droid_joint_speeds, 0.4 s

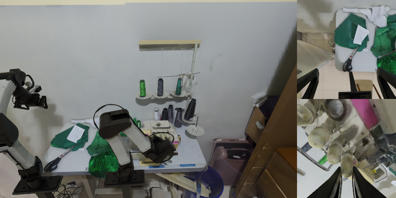R joints -82 77 16 6 -76 73, 190 -392 194, 98 0 -19, -16 60 -79, 19. L joints 13 78 98 -85 6 12, 273 265 396, 44 -1 -90, -1 -100 1, 98. Camera -509 -311 886, 86 -6 -51, -8 -100 -1

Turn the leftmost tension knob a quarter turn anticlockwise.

[-0.01, 0.00, 0.00, 0.00, 0.00, -1.88, 0.87, 0.00, 0.00, 0.00, 0.00, 0.00, 0.00, 0.00]
